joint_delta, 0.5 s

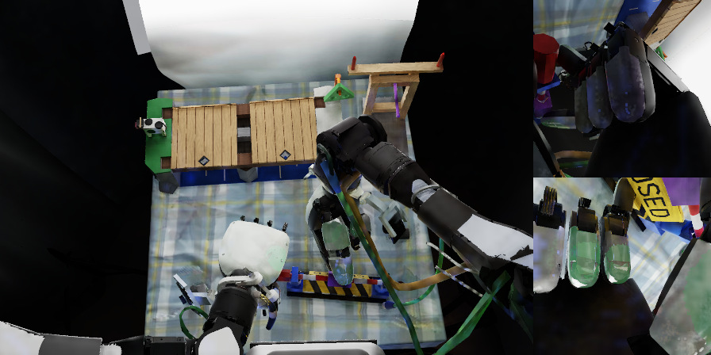R joints -15 -94 100 15 -76 -49, 327 -68 72, -91 33 -26, -30 -8 95, 61, tips 49 119 68, 57 35 76, 29 84 -6, 46 77 -14, 60 74 -27. L joints 28 -70 25 95 68 -39, 320 39 86, -5 -41 -91, 99 -13 0, 17, tips 25 -92 77, 28 -52 82, 19 -76 9, 36 -75 -1, 51 -74 -12. Camera 165 -7 924, 36 6 -93, 1 -100 -6

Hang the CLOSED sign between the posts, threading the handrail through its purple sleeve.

R500500500500500500517t499506500i499495501 L499495501497503500483t500500500i500500500
